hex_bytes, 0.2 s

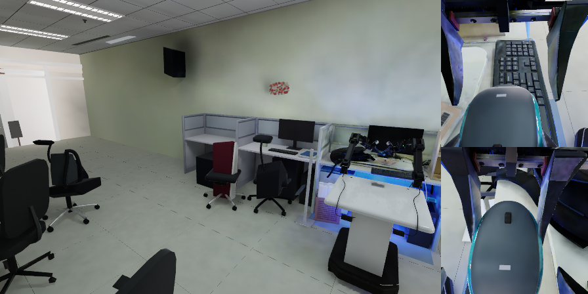R 1843 665 2428, -72 44 54, 59 -4 81, 85. L 1804 669 2461, 72 44 -54, -61 1 -80, 59. Camera 901, 0 24 97, 100 0 0

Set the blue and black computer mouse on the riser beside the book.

8027FA84E800800800049800800800800800800CB3
